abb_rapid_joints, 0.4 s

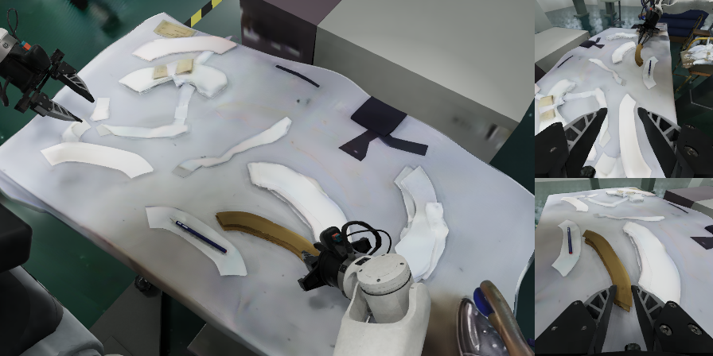R joints -77 -41 72 -94 11 23 63, 420 -185 31, 25 68 -69, 94 -35 0, 27. L joints 59 4 -44 -92 -52 -1 -65, 368 337 151, 23 -69 -68, -95 -31 0, 50. Camera 43 -345 945, 43 31 -85, 58 -82 0
T_ROB_R: MoveAbsJ [-77.1,-40.9,71.8,-93.7,11.1,22.6,63.0], vmax, fine, tool0;
T_ROB_R: g_MoveTo 26.6;
T_ROB_L: MoveAbsJ [58.9,4.3,-43.6,-92.2,-51.9,-0.8,-65.5], vmax, fine, tool0;
T_ROB_L: g_MoveTo 50.0;

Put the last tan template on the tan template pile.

T_ROB_R: MoveAbsJ [-77.2,-39.6,72.8,-95.1,12.0,23.7,63.7], vmax, fine, tool0;
T_ROB_R: g_MoveTo 40.4;
T_ROB_L: g_MoveTo 50.5;
